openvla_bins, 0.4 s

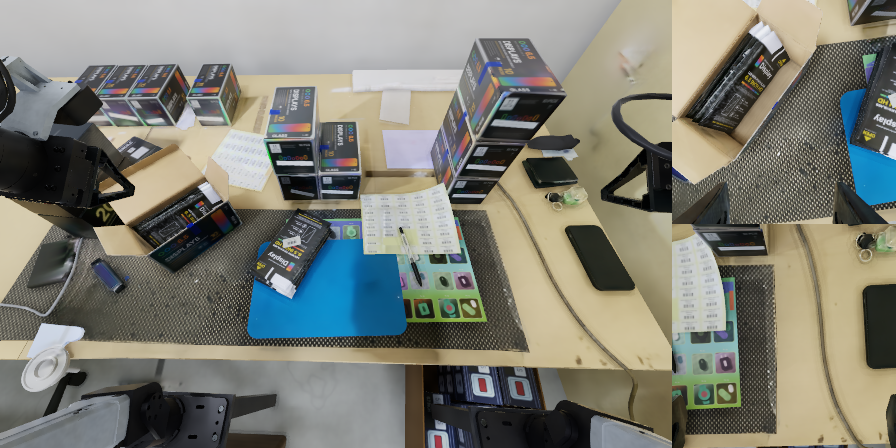R 383 -37 319, 3 9 100, 100 3 -4, 98. L -302 -50 350, 8 9 99, 99 12 -9, 50. Camera 560, -2 -52 -85

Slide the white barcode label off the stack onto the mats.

128 128 128 128 128 128 255 155 132 145 119 140 162 110
